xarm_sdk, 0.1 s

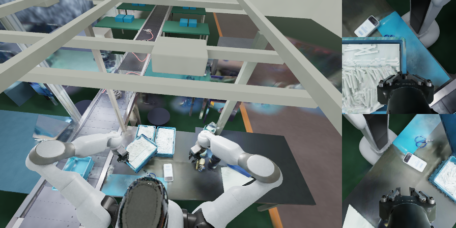R 406 -198 245, -6 19 -98, 75 66 8, 26. L 349 273 191, -10 -19 -98, -83 55 -2, 4. Camera -64 -66 1298, 65 5 -76, 10 -99 3
right.set_servo_cartesian([406.5, -197.5, 244.6, 175.1, -10.4, 132.4])
right.set_gripper_position(215)
left.set_servo_cartesian([348.7, 273.3, 191.0, -178.9, -12.1, -123.7])
left.set_gripper_position(34)

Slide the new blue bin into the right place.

right.set_servo_cartesian([407.2, -176.7, 254.5, 175.0, -8.3, 145.4])
right.set_gripper_position(219)
left.set_servo_cartesian([354.4, 237.2, 193.1, -178.6, -12.5, -135.9])
left.set_gripper_position(0)
